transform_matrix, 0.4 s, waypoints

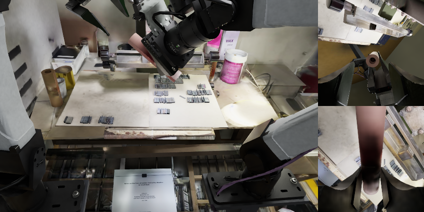R 245 -52 280, 68 39 -63, 68 -64 35, 32. L 318 71 364, 23 -48 -85, 45 -72 53, 63. Camera -252 25 544, 78 -11 -61, -10 -99 5
right matrix: 0.268 0.685 0.678 0.245 0.662 -0.642 0.386 -0.052 0.700 0.345 -0.625 0.280; gripper: 0.032
left matrix: 0.861 0.455 0.228 0.318 0.506 -0.717 -0.479 0.071 -0.054 0.528 -0.848 0.364; gripper: 0.063

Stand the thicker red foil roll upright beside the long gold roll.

right matrix: 0.205 0.645 0.737 0.244 0.624 -0.666 0.409 -0.042 0.754 0.376 -0.539 0.294; gripper: 0.000
left matrix: 0.854 0.489 0.181 0.297 0.505 -0.689 -0.520 0.061 -0.129 0.535 -0.835 0.364; gripper: 0.062
